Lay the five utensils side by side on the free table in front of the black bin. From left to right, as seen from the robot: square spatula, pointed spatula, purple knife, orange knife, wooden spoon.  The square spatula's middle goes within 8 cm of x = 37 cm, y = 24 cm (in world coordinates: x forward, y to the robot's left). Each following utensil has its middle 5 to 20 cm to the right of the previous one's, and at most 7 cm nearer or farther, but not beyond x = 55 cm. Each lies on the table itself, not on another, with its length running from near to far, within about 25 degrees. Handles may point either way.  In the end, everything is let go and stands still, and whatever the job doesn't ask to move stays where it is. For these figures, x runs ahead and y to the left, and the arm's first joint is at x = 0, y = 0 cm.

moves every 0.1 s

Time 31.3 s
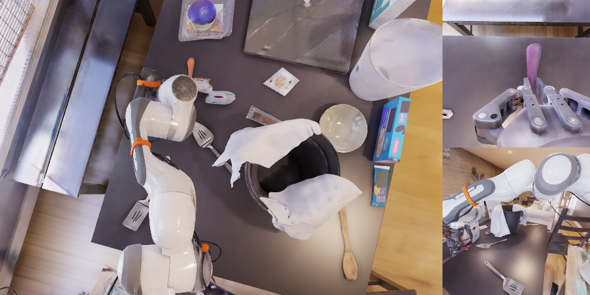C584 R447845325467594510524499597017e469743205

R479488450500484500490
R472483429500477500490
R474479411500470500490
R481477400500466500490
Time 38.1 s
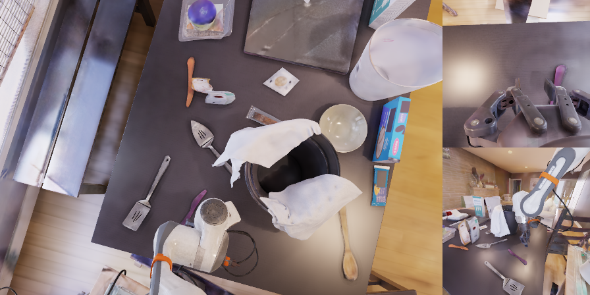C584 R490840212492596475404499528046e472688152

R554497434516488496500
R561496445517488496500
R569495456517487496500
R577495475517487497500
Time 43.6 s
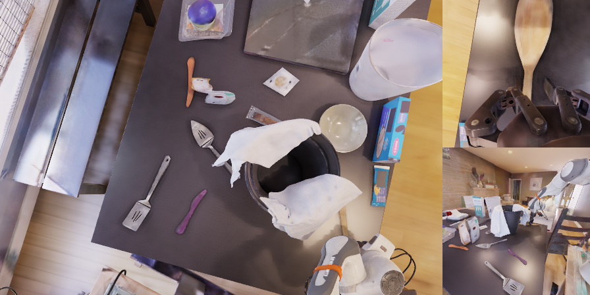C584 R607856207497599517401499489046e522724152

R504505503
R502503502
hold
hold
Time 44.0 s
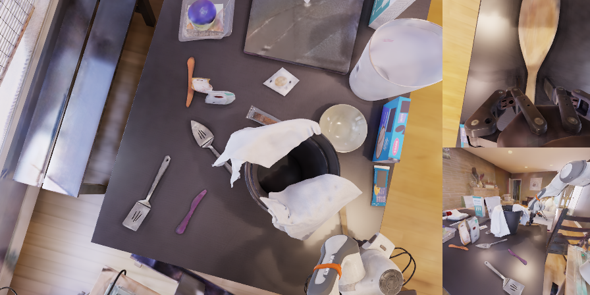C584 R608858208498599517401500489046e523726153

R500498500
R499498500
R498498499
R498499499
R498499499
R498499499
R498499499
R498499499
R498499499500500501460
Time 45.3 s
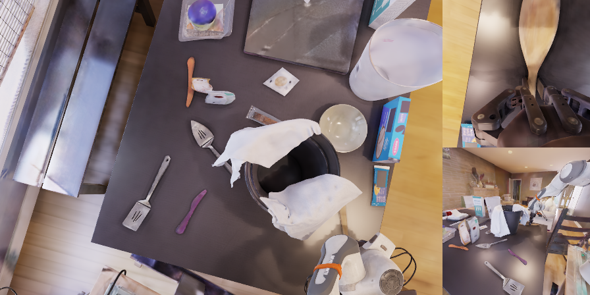C584 R608858208498599517401500489022e523726153

R498499499500500501478
R498499499500500501478
R498499499
R498499499
hold
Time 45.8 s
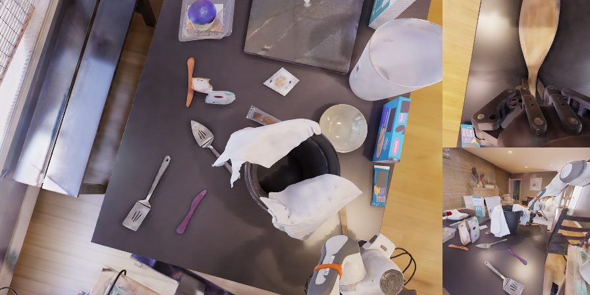C584 R608858208498599517401499489022e523726153

hold
R499493500
R498488500
R493480499
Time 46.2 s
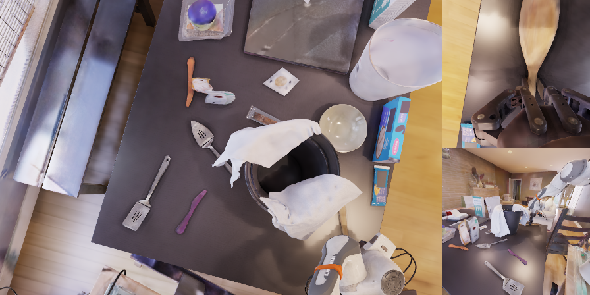C584 R608857208497599517401499489022e523725152

R488474496
R489479496
R491485496
R494493498
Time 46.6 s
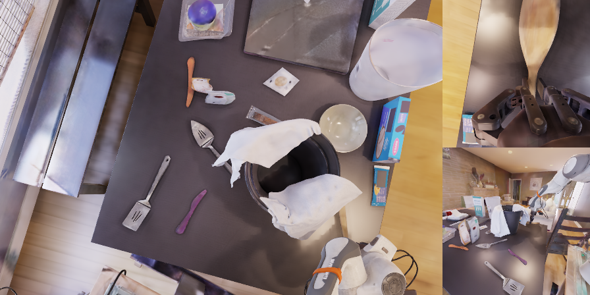C584 R606851207497599517401499489022e520720151

R496498499
R497500500
hold
hold
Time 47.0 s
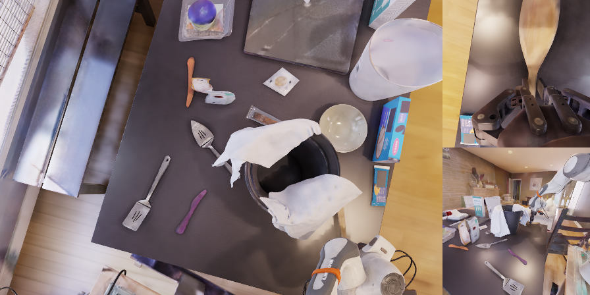C584 R605851207497599517401499489022e520720151

hold
R501498501
hold
hold
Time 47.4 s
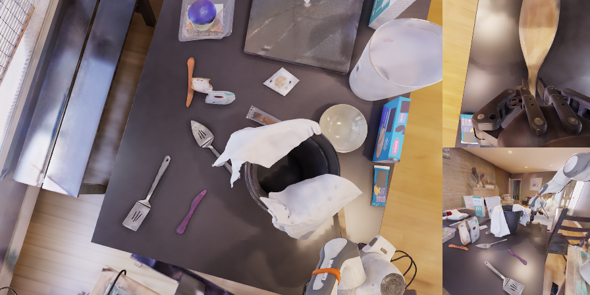C584 R605850207497599517401499489022e520719151

hold
hold
R501501501
hold
R488502495
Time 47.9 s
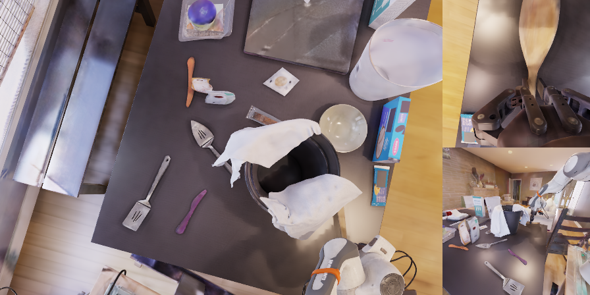C584 R605850207497599517401499489022e519719151

R475502489500501500490
R454502480500504500490
R438500473500507500490
R428498471500509500490
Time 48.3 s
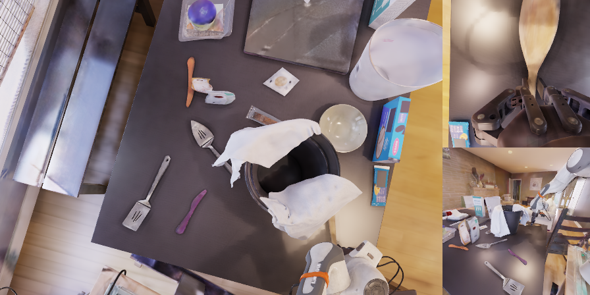C584 R594853202499599517400500493022e516713149

R424496470500510500490
R424494474500510500490
R426493477500511500490
R427492482500511500490
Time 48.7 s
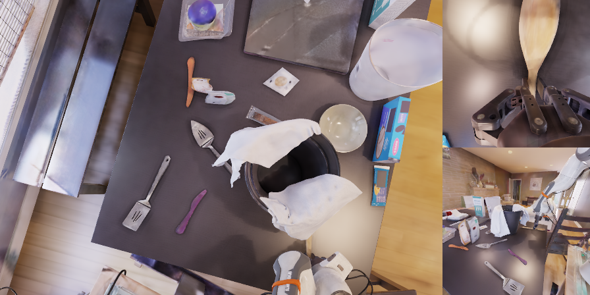C584 R572854195500598517400499504022e507703147

R428492485500512500490
R429492490500512499490
R430492493500512499490
R429492497500513499490
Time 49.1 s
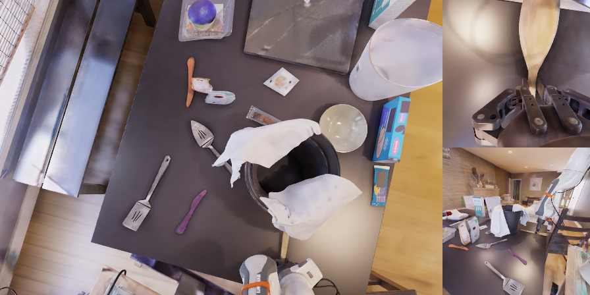C584 R550854192502598517401499516022e498697146

R427492499500513499490
R425492504500513499490
R424491509500513499490
R433491518500512499490
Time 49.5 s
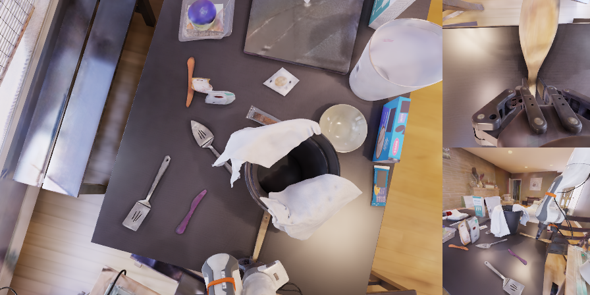C584 R526853193504599516404499530022e489693148

R442490527500511499490
R460491534500508499490
R472491539501506499490
R483493541501505499490
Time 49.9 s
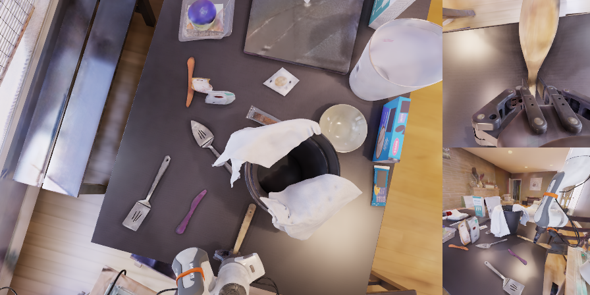C584 R511852199506599515407500537022e481691153

R489495541502505499490
R492500541502504500490
R493504540502504501490
R496509533501503501490
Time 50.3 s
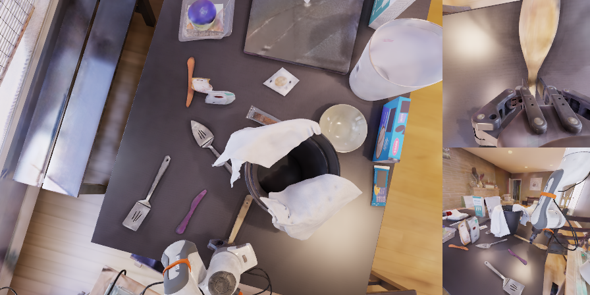C584 R508851207508598516408501540022e476691158

R497515527
R500517521
R503518517
R504516515
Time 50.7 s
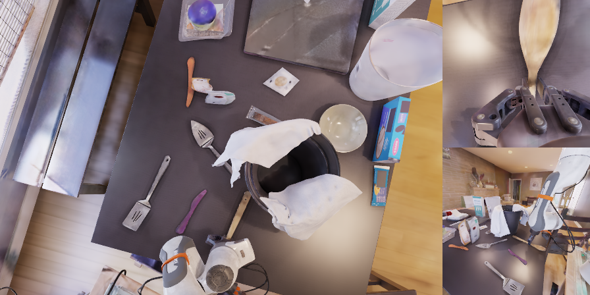C584 R506853210508599515409501541022e477693161

R504514515
R503511515501500501524
R503508515501500501524
R503507515501500501524
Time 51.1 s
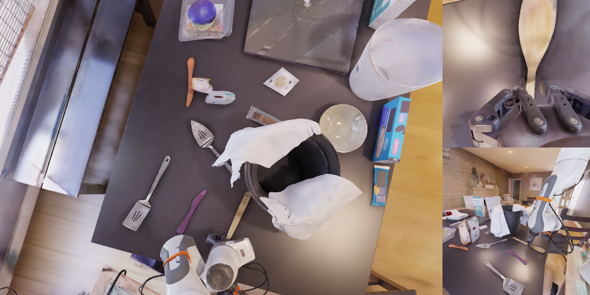C584 R507855210508599515409501542035e479694163

R502506515501500501516
R502505514501500501506
R502505512
R501505508
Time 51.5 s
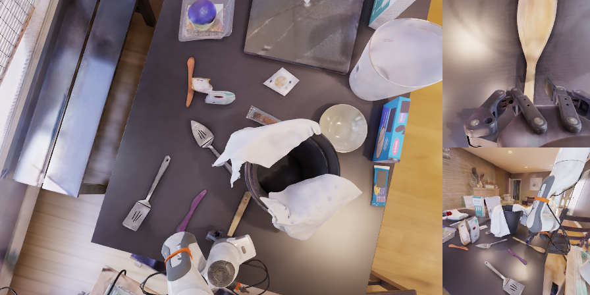C584 R507856213508598516409501542046e480695164

R500504504
R499502501
hold
R500498499
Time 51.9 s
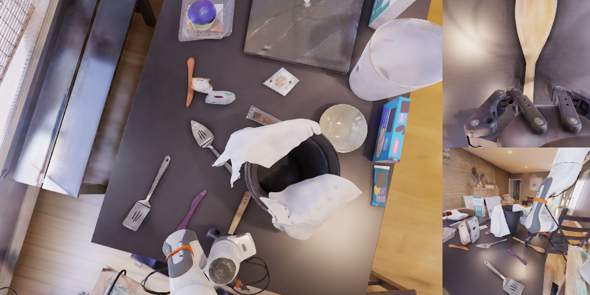C584 R507857214507599516409500542046e481696166

R500497499
R500497499
R500497499
R500497499
R500497499
R500497499
R500498498
R499498498
R499499498
R499499497
R498500498
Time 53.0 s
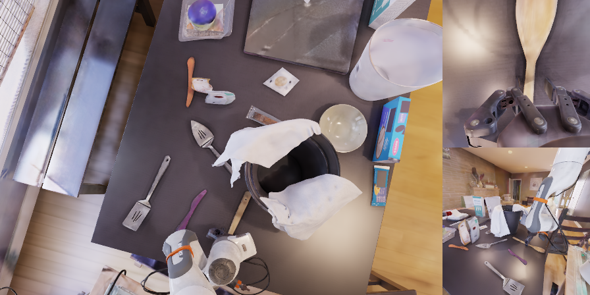C584 R508857214508598516409500542046e480696165

R499500498
hold
hold
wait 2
R499489500
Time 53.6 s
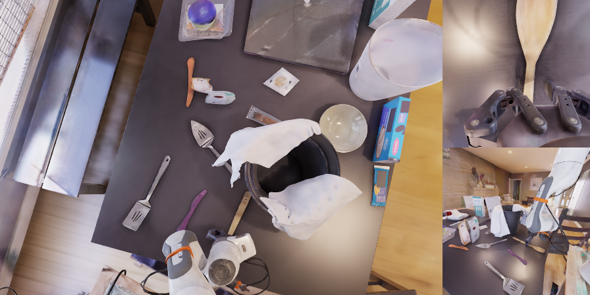C584 R507857213507599515409500542046e479695165

R500477501
R499469503500501500500
R496465505501503500500
R491468507502507500500
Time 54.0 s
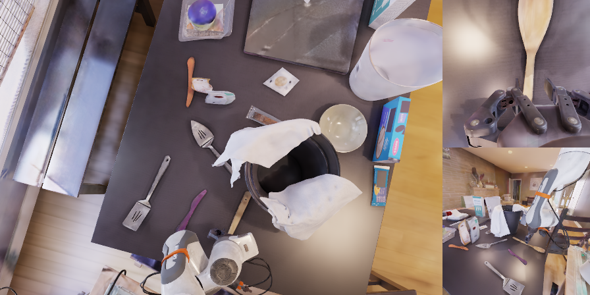C584 R508849214507599515409500542046e471691161

R489473507502509500500
R488479508501511500500
R489483509501512500500
R488486513501513499492
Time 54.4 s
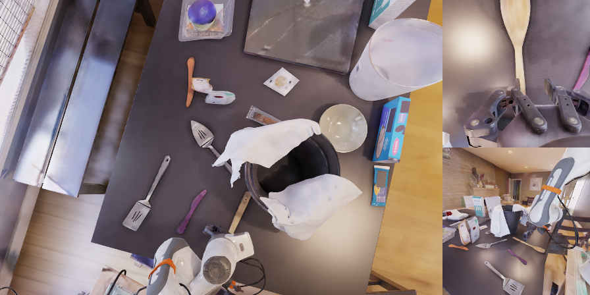C584 R505842217509598516414500550045e464688155

R487488517501515499492
R485490522501518498493
R483492527502520498500
R481494536502526497500
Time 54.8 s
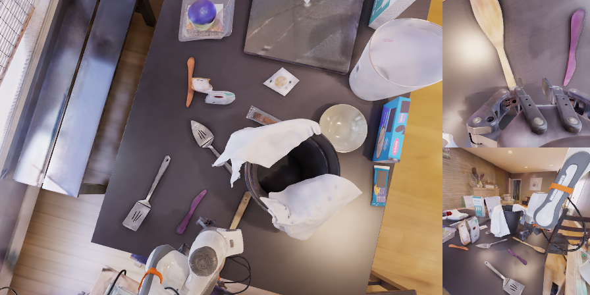C584 R498839223510598515423498564037e460687153

R480496543502530496500
R482498550502534494500
R485500554501537492500
R487501555500539490500
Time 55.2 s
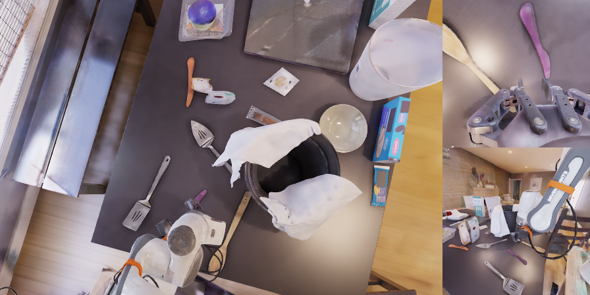C584 R486838234513598512449496586037e450689157

R489502557500540489500
R490501558500540488500
R492502559500540487500
R496502561500540487500
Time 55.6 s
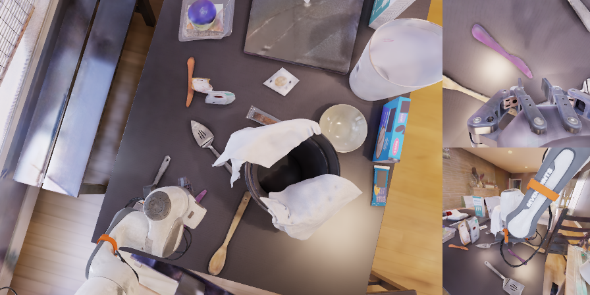C584 R478838245519598504481500598037e436694164

R499502564500540487500
R506503567499540488500
R510505570499540488500
R521508572498540489500
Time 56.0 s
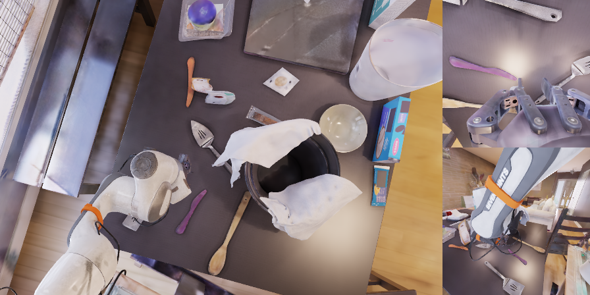C584 R474835263524597492526501596037e423707175

R530511572497539489500
R540515573496538490500
R545519573496537490500
R541525561497530492500
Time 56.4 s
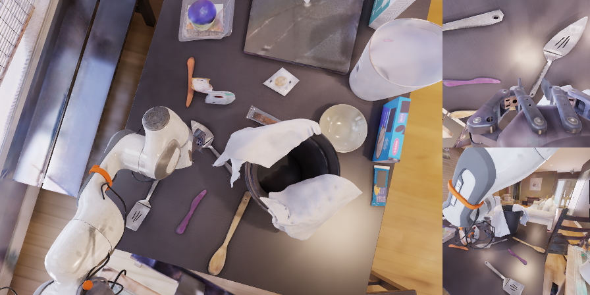C584 R482834281523595480560502580037e426722190

R534532548497524493500
R522531530497515494500
R512527519498508494500
R505522512498504495500
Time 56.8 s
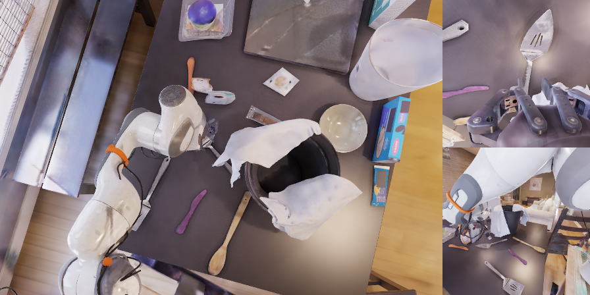C584 R489838289522594475571502570037e433734200

R501518508499503496500
R502515505499503497500
R505515503499503497500
R506514502499502497500
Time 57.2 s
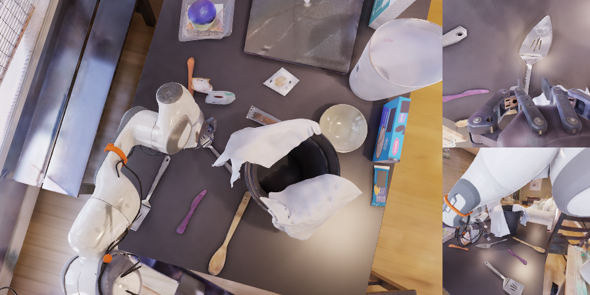C584 R488840290523594474573501569037e433736201

R506511501
R504506501
R502501501
R500497501
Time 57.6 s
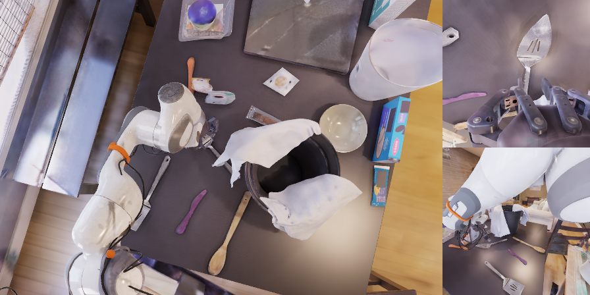C584 R490843290524593473573500568037e434739202

R500496500
R500496499
R501497498
R500498497
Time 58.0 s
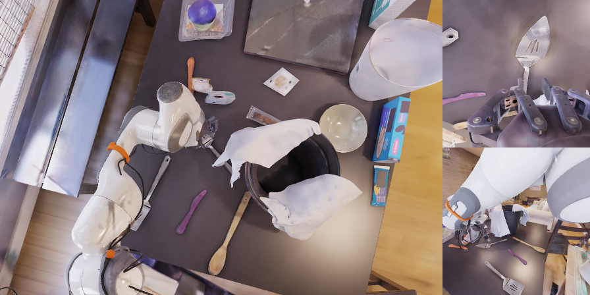C584 R490842291525593474573500568037e434739202

R500498497
R499498498
R499498498
R499499498
R499499497
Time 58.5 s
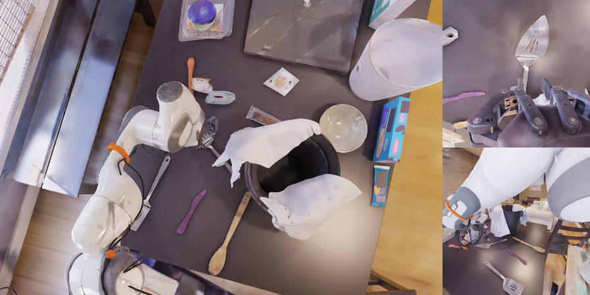C584 R490842291525593474573499569037e434739202

R499500497
R499500497
R498501498
hold
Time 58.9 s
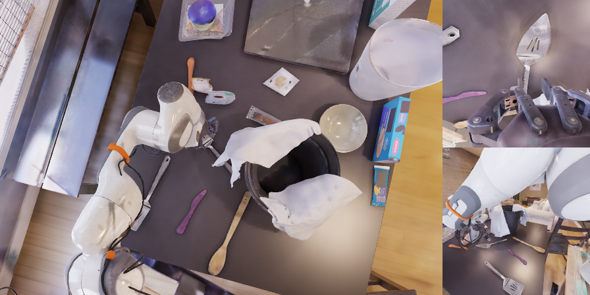C584 R490842290525593473573500568037e434739202

hold
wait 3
R504510498
R507520494
R510530492
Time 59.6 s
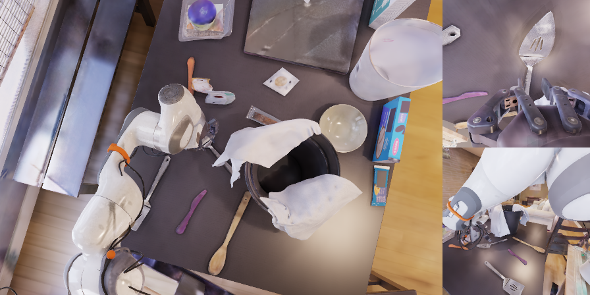C584 R489843289524593473573501568037e434738202

R512536493
R513534496
R513529499
R512523502
